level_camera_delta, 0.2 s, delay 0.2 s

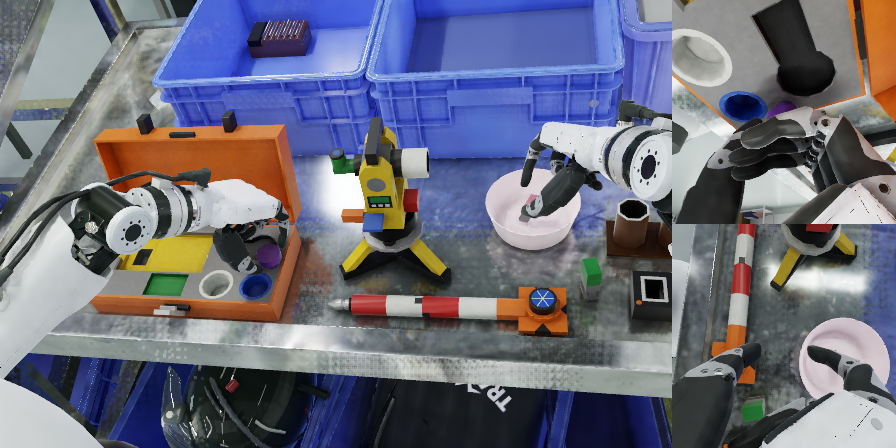R 101 579 544, -49 86 10, 11 -5 99, 33, tips 14 98 191, 12 160 201, -3 112 149, -21 118 147, -39 122 154. L -217 663 578, 39 88 -28, 59 0 81, 38, tips 74 105 181, 67 168 187, 66 116 142, 83 113 134, 100 129 128. Camera 721, -14 72 67, 98 19 0

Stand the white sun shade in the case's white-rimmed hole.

R467477522504505557512t500498500i500502500 L499476503499498497508
